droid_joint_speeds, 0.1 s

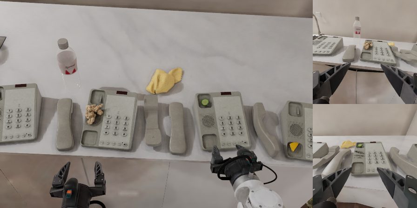R joints -99 -81 96 -104 9 23 8, 496 -250 76, 92 7 -37, 7 -100 -3, 64. L joints 109 -91 -89 -101 -2 -3 1, 449 183 46, 98 0 -18, 1 -100 6, 76. Camera 24 16 862, 63 -5 -77, -3 -100 5

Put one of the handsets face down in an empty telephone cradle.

[0.35, 0.32, 0.14, 0.17, 0.11, 0.53, 0.22, 0.22, 0.00, 0.00, 0.00, 0.00, 0.00, 0.00, 0.00, 0.00]
